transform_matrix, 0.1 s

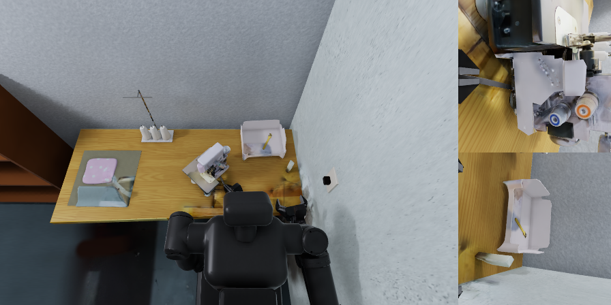R 253 -229 158, 95 14 -29, 16 -99 2, 107. L 344 75 21, 69 56 -45, 63 -77 0, 5. Camera -155 39 1379, 47 2 -88, 1 -100 -1
right matrix: 0.281 0.156 0.947 0.253 0.067 -0.987 0.143 -0.229 0.957 0.023 -0.288 0.158; gripper: 0.107
left matrix: 0.348 0.633 0.692 0.344 0.288 -0.774 0.563 0.075 0.892 0.003 -0.452 0.021; gripper: 0.005

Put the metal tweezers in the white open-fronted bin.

left matrix: 0.362 0.591 0.720 0.332 0.268 -0.806 0.527 0.066 0.893 0.002 -0.451 0.022; gripper: 0.000
